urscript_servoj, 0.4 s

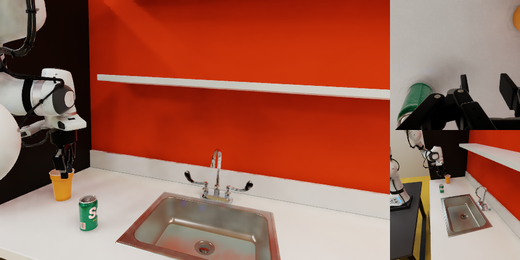R joints 29 8 0 -138 -1 151 88, 455 250 264, 8 6 -99, 87 47 10, 40. Camera -95 -358 559, 95 27 -17, 28 -96 6
servoj([0.5063, 0.1458, -0.0012, -2.4143, -0.0226, 2.6405, 1.5446])
rq_move(138)

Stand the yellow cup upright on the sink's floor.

servoj([0.5531, 0.2732, 0.0174, -2.2665, -0.0505, 2.6488, 1.5730])
rq_move(139)
